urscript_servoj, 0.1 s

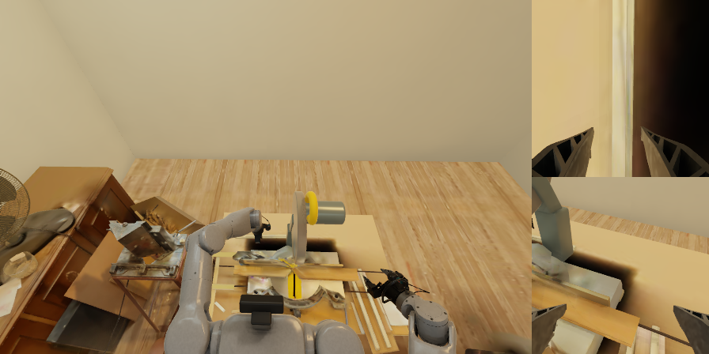R joints 14 57 -8 -127 53 33 49, 249 -419 299, 76 25 -60, 33 -94 2, 78. L joints -3 -84 52 -57 -68 21 -31, 544 50 43, 21 -14 -97, -98 -4 -21, 34. Camera -80 -26 1239, 66 4 -75, 3 -100 -2
servoj([0.2381, 0.9942, -0.1379, -2.2154, 0.9281, 0.5713, 0.8499]) # right
rq_move(0) # right
servoj([-0.0557, -1.4644, 0.9033, -0.9879, -1.1837, 0.3735, -0.5477]) # left
rq_move(143) # left

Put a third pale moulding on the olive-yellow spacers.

servoj([-0.0423, -1.4749, 0.9056, -0.9510, -1.1818, 0.3640, -0.5824]) # left
rq_move(139) # left
